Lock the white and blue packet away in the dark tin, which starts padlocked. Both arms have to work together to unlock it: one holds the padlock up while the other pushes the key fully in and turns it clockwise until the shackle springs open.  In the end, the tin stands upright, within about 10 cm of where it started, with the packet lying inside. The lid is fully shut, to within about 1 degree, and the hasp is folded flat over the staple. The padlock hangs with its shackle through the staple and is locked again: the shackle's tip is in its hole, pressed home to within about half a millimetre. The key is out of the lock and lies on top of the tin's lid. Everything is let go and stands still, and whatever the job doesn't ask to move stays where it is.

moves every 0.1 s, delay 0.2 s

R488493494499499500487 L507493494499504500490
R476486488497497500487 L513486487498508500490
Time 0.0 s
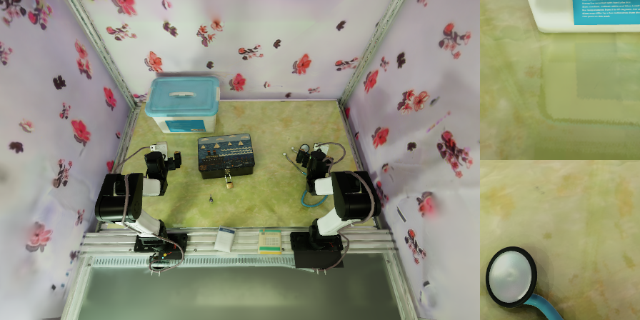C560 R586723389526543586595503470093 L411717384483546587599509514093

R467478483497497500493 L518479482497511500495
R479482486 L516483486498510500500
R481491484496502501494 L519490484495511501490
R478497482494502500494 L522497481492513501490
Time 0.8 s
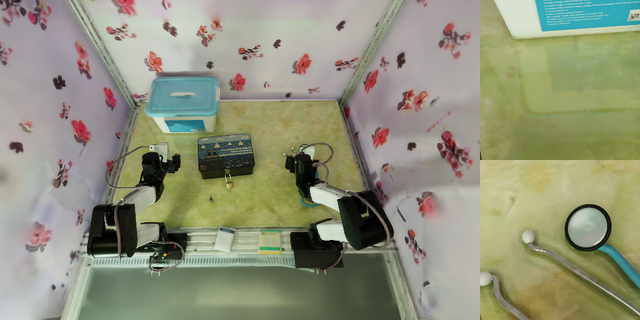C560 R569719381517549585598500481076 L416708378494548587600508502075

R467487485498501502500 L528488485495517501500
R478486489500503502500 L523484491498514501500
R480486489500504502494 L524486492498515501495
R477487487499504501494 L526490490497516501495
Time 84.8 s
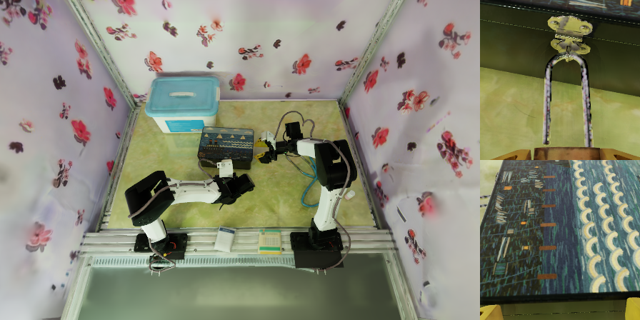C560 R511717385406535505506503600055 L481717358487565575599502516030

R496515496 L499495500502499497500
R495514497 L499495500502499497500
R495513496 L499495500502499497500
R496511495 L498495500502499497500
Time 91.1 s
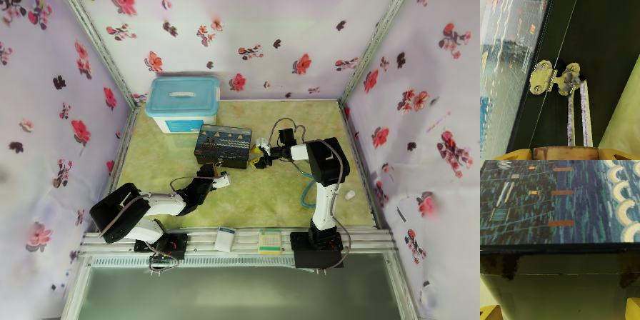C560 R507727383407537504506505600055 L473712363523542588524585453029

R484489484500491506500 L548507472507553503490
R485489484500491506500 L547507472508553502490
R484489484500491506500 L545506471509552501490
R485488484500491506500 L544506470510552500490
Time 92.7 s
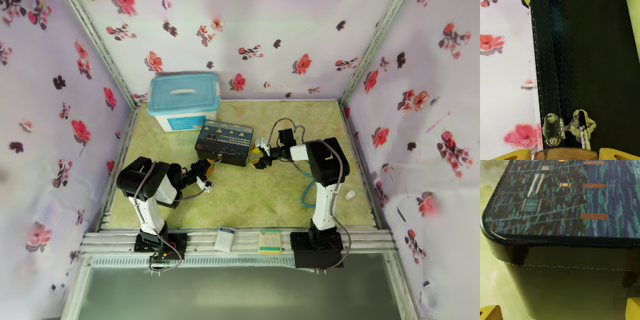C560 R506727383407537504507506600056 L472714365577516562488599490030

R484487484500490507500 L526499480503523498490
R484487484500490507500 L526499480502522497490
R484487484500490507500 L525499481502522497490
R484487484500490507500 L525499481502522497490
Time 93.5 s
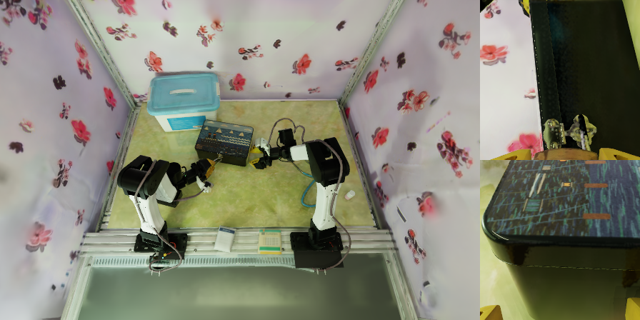C560 R506727383407537504507506600056 L472714364579515560487599492030

R493491488500493505508 L514499486500513498490
R497493490500495504505 L509499489500509498490
R501495493500496502500 L504500491499505499490
R504496495501497502500 L500500493498501499490
R507497497500499501500 L495500495498498499490
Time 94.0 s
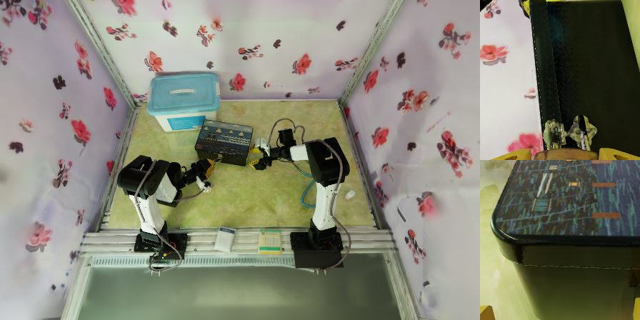C560 R506727382407537504507506600063 L472714364579515560487599492030

R508498498 L497499495494499497490
R509498498499500500500 L499499497490499495490
R509498499 L501499497487499493490
R509498499 L501500497486499491490
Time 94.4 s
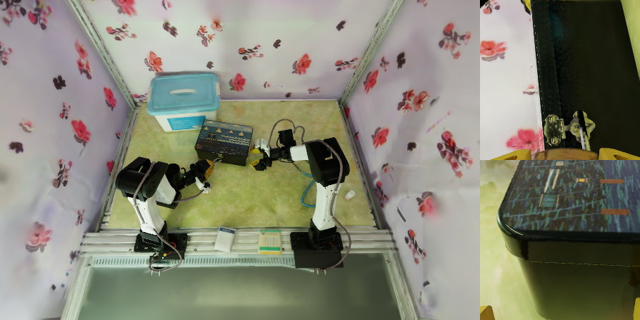C560 R506728382407537503506505600063 L471713363578516561488599490030

R510496501 L502500497485499491490
R511494503 L503501497485498491490
R512492506500500501500 L504500497485498491490
R512490508 L503500498485498490490
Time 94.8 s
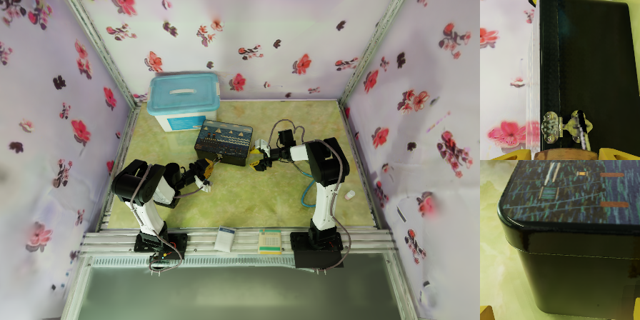C560 R506728381408538503505505600063 L471712364577517562494598479029

R511488510501499503500 L504500497485497490490
R510485511501498503500 L505500497485497490490
R510485511501498504500 L505500496485496491490
R510486509500497504500 L505501496485497490490
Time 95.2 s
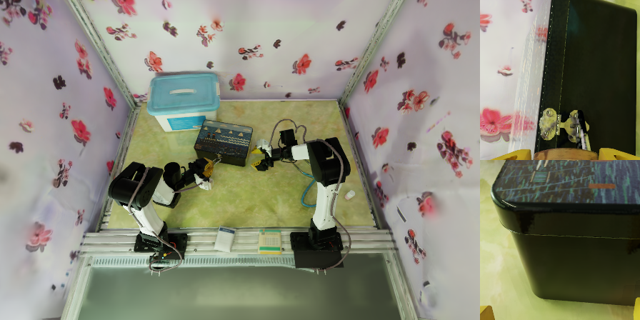C560 R509728382408539503506506600063 L470711365575520564505594465029

R509487507500497504500 L506501495485497490490
R508487506500498504500 L507501494485497490490
R508487505500498504500 L507501494484496490490
R508486506500498504500 L507501493484497490490
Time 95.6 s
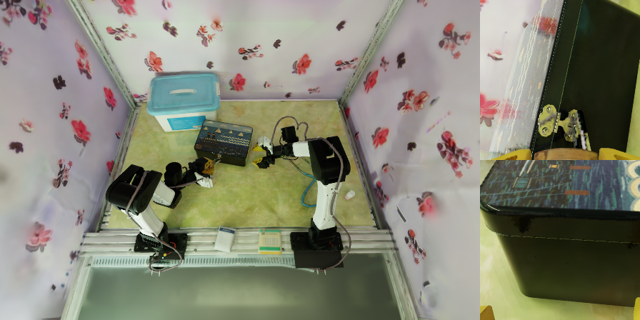C560 R510727384408538502504504600063 L470710366572521566514589456029

R507486507500498504500 L508502492484497490490
R506487506500499503500 L509503491485497489490
R505488504499499503500 L510503491485497489490
R505488504499499503500 L510502491485497489490
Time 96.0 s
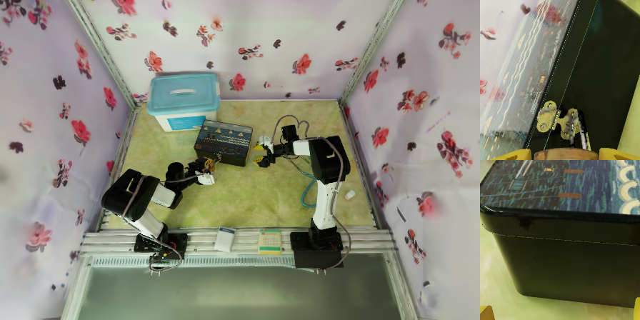C560 R510726385407538501503504600063 L471710366567525570526580446029

R504488504500499503500 L510503489483495486490
R503488505500499504500 L511504488482493483490
R503489504500499504500 L512505488482491481490
R504489504500499503500 L511505488482490480490
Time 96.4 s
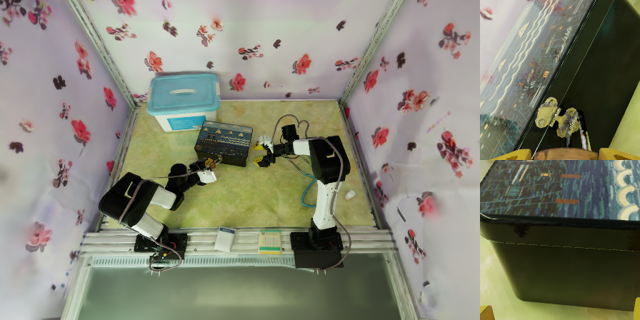C560 R510726385408538501503504600063 L471709366563527573539570440029

R504489504500499503500 L510505488482490479490
R504488504500499503500 L509506489483490478490
R504488504500499504500 L508506490483491478490
R504488504500499504500 L508506491483491477490
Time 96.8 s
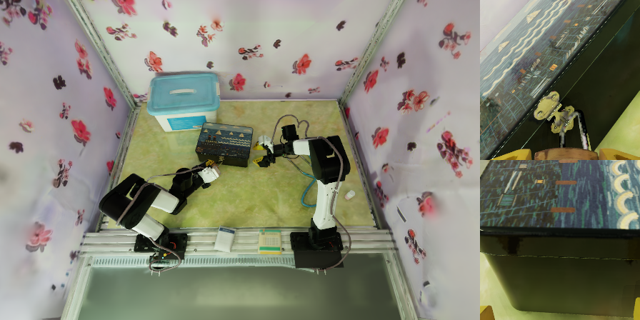C560 R510726385408538501503504600063 L473709365557527577559552438029

R504488504500499504500 L507506493485493480490
R504488504500499503500 L506506493488496482490
R504488504500499503500 L506506494490498486490
R504490504 L507506494492500488490
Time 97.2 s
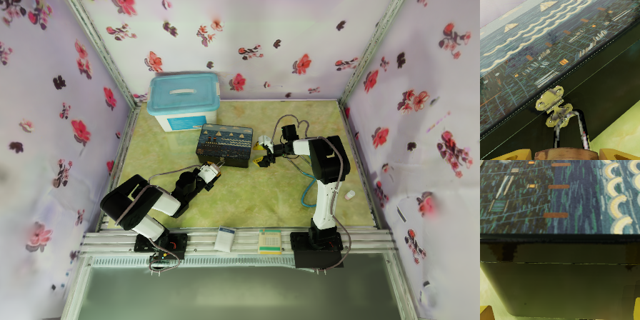C560 R510726385407538501503504600063 L472710364552527581574531441029

R504492503 L507506494494501491490
R504492503 L507506494496502493490
R504492503 L507505494497503495490
R504492503 L508505495498504497490
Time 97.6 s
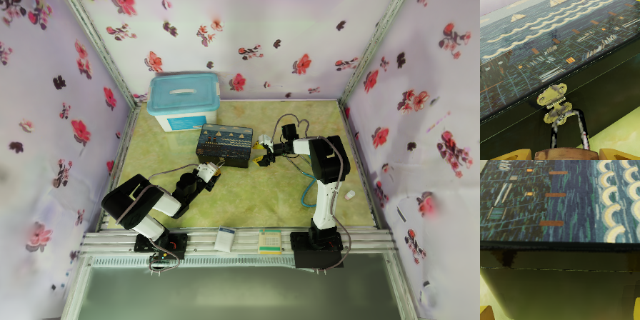C560 R510725386407537501502504600063 L472710364551527582580520444029

R504492503 L508505495498504498490
R504492503 L508505495498504498490
R504492503 L508505495498505498490
R504493503 L508505495499505499490
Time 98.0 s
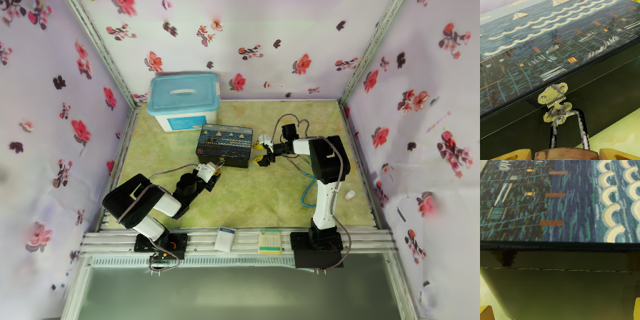C560 R510725386407537501502504600063 L472710364550527582581518444029

R503495502 L508505494499505499490
R501497500 L508505495499505499490
L508505495499505499490
L508505495499505499490
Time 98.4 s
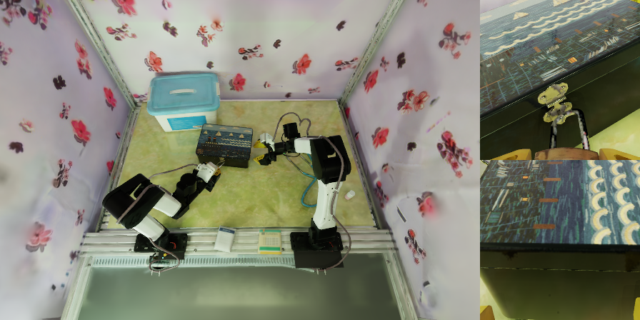C560 R511724386407536501502504600063 L472710364550527582581517445029

L508505495499505499490
L508505495499505499490
L507505494499505499490
L507504494498505499490
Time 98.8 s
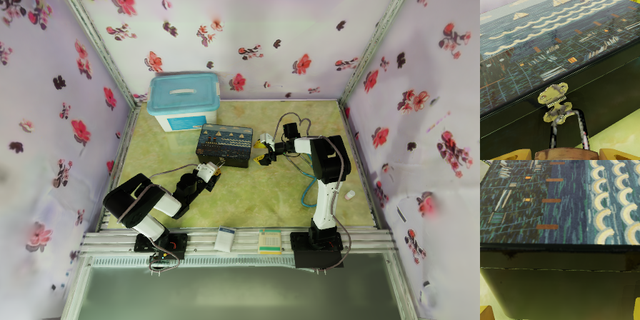C560 R511724386407536500502504600063 L472710364550526582582517445029

L505504495498504500490
L505504494498504500490
L505504495498504500490
L505504495498504500490
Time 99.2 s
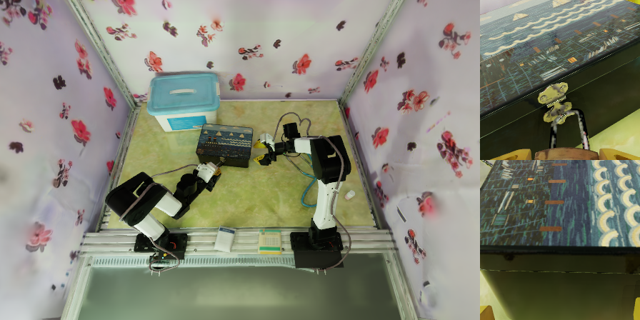C560 R511723386406535500502504600063 L472711364551526582582517445029

L505504495498504500490
L505504494498504500490
L505504494498504500490
L505504495498504500490
L505504495498504500490
L505504495498504500490
L505504495498504500490
L505504495498504500490
L504504495498503500490
L503504496499503501490
L502504497
L501504498
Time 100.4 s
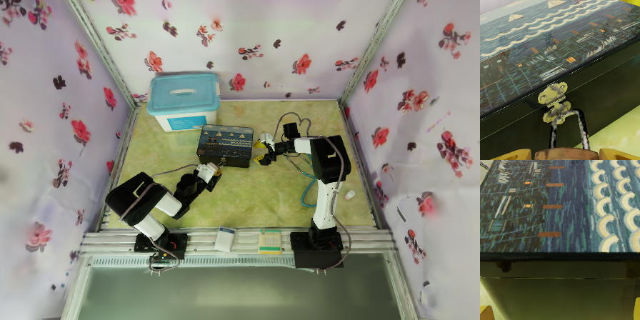C560 R511723386406535500502504600063 L473711364553526581581516443030

L501504498
L500504498
R500500500500502500500 L500504498499501501508
R499500499500504500500 L500504498
R499501498500506500500 L499511496496500503500
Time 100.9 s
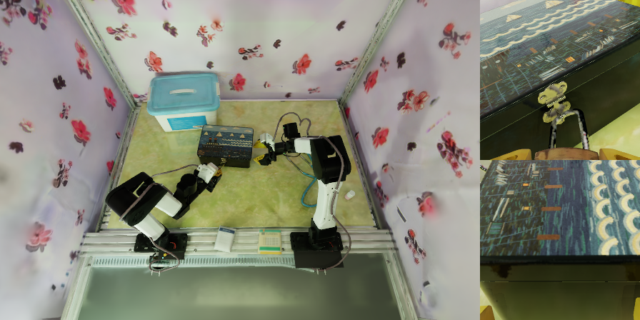C560 R511723386406535500502504600063 L473711364553526581580516442030

R499501497500507500500 L497519495494500506500
R499498500502506500500 L494529491489499511500
R498496504503505499500 L491540488484498516500
R499497504504504498500 L489543486480496522500
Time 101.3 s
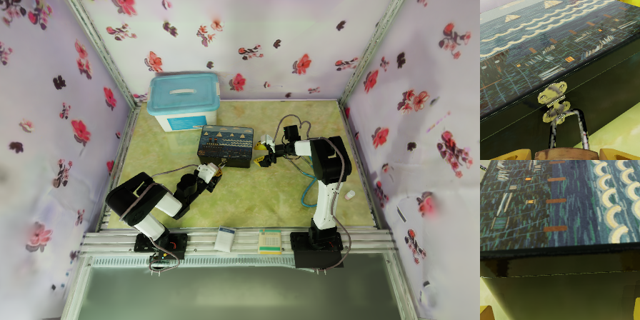C560 R511725385406535502505508600063 L473711363554526580580515442030

R499499502503503498500 L487545486478494527500
R500500501503503498500 L485543487477493530500
R499500500503502498500 L482544487476492532500
R499500500503502498500 L478544486475492533500
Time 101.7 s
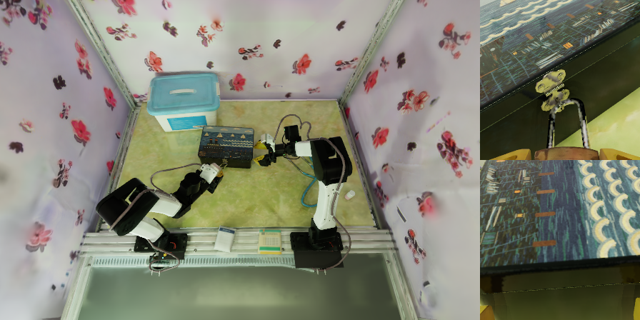C560 R511724386406534504507507600063 L475712363550535579580518442030

R499500500503502498500 L476542484475492533500
R500500500503502498500 L474541482475492533500
R500500500503502498500 L473539480476492533500
R499500500503502498500 L472537479477493531500
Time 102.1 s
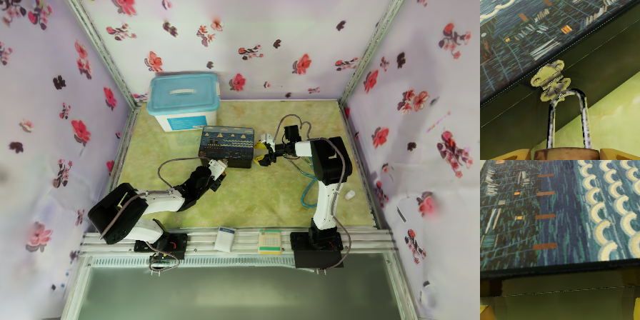C560 R511724386406533504507507600063 L477713364539550577579524444030

R499500500503502498500 L472536479478494529500
R499501500503502498500 L472536480480495526500
R499500500503502498500 L472534480482497523500
R499500500503502498500 L476526484488498517500
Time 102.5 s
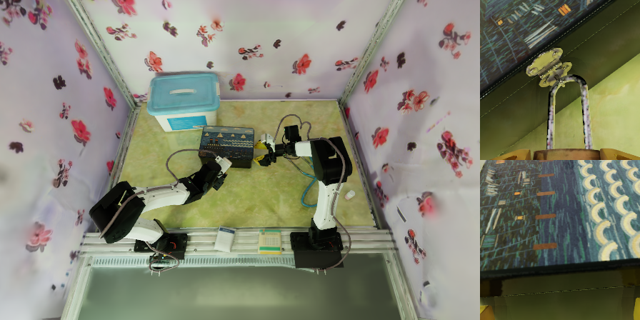C560 R511724386406533504507507600063 L477714365525565572578530446030

R499500500503502498500 L479520487491499514500
R499500500503502498500 L482516489494499512500
R499500500503502498500 L483516490494499511500
R500500501502502498500 L484513491495499510500
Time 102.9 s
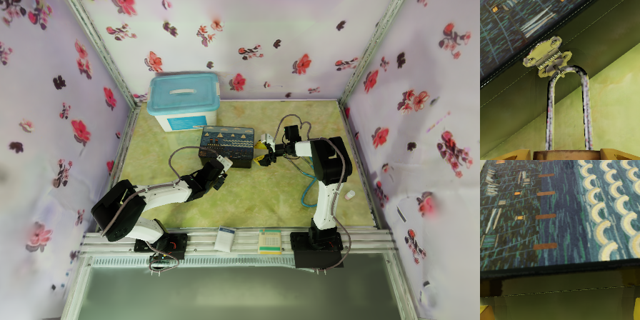C560 R511724386406534504507507600063 L477715364522568570578531445030

L485511492496499510500
L486509494497499509500
R498501499 L487506495498498508500
R498501499 L488504497499498507500
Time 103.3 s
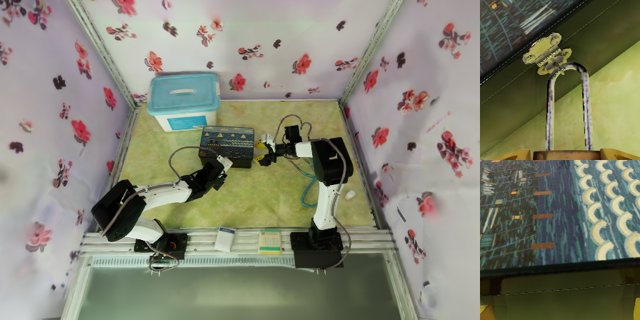C560 R512723387406535506509505600063 L477715364521569570578531445030

R498501498 L488502498500498506500
R499501498 L488502498500498506500
R499501498 L488502498500498506500
R499500498 L488502498500498506500
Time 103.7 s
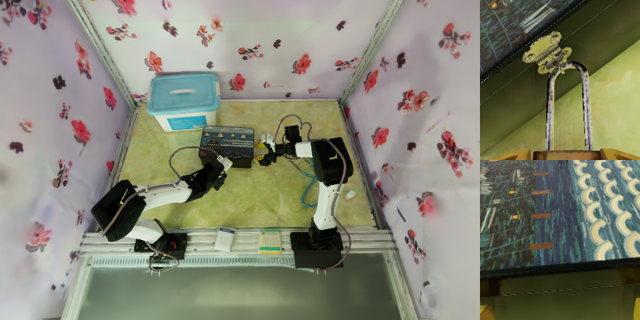C560 R512724387407535507509505599063 L477715364521569570578531445030

R499500498 L488502498500498506500
R499500498 L488502498500498506500
R499501498 L488502498500498506500
R499501498 L489503498500498506500
R498501498 L490503499500499505500
R499500499 L491503499500499505500
L491503499500499505500
L491503499500499505500
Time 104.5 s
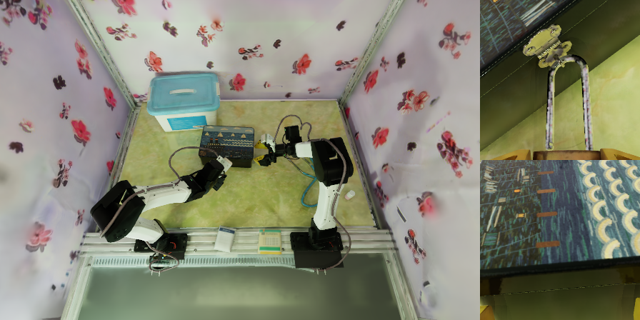C560 R512724387407535507509505599063 L476715364521569570578532446030

L491503499500499505500
L491503499499499505500
L491503499499499504500
L492503499499499504500
L493503499499499503500
L494503499499499503500
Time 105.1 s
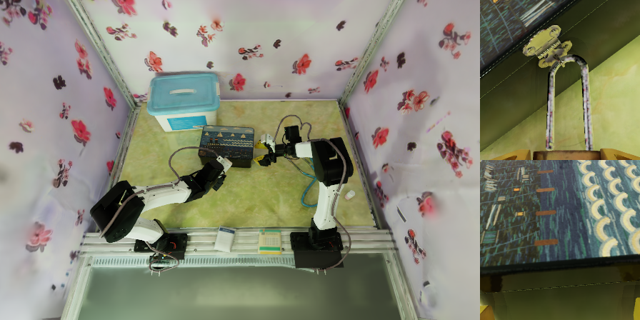C560 R512724386407535507509505599063 L476715364520569570577533446030

L494503499499499503500
L494503499499499503500
L494503499499498503500
L494503499499498503500
L494503499499498503500
L495503499
L496503499
L496503499
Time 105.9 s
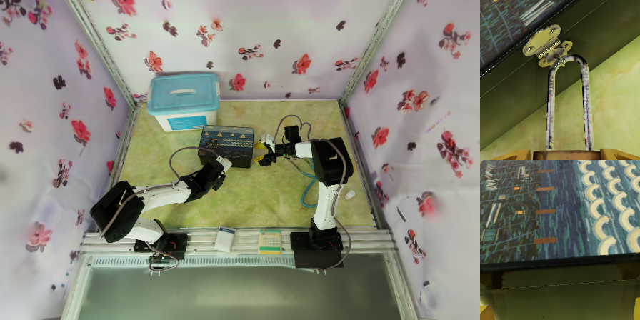C560 R511724386407535507509505599063 L475715364519569570577534446030

L496503499
L497503499
R495503501 L500502499499501501490
R490506502500498500500 L503502498499502500490
R486504498500497501500 L512502496498506498490
R485502496500496502500 L521501493498509495490
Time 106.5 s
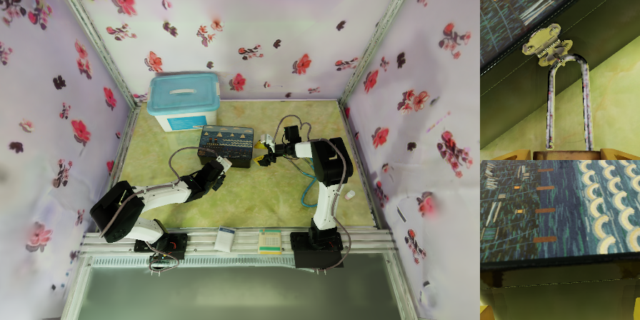C560 R511724386407535507509505599063 L475715364518569570577535446030

R484501494499495503500 L531501490497513492490
R482501492499494503500 L537500488496516490490
R482501492499493503500 L539500488496517490490
R482500492499493504500 L541499487496519489490
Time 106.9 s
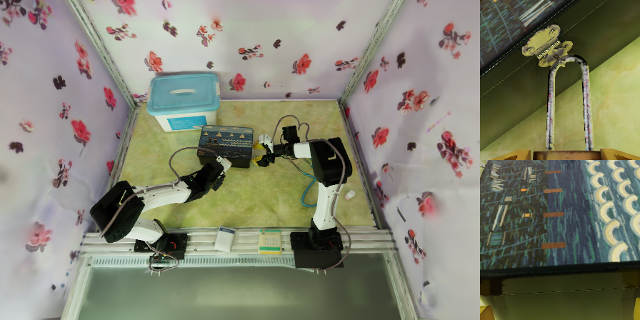C560 R509724385407536506508505600063 L475715364517569571577536447030

R483500492499493504500 L543498487497521489490
R484500493499494504500 L541498488497524489490
R485500493499494504500 L539497489497528489490
R484500493499494504500 L538497489497532489490
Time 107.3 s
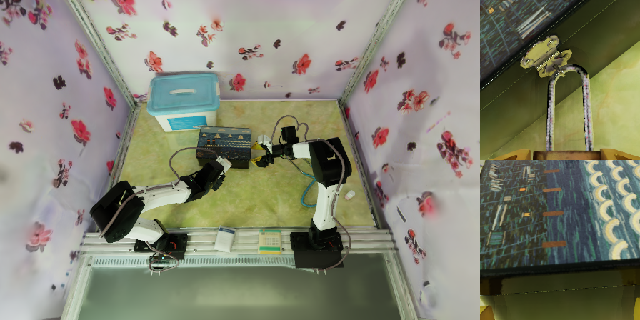C560 R508724385407536505507505600063 L475715364517569571576536446030

R484500492499494504500 L538497489497535489490
R484500492499493504500 L538496488497537490490
R483500491499493504500 L538496487498538490490
R483499491499493504500 L537496487498539491490
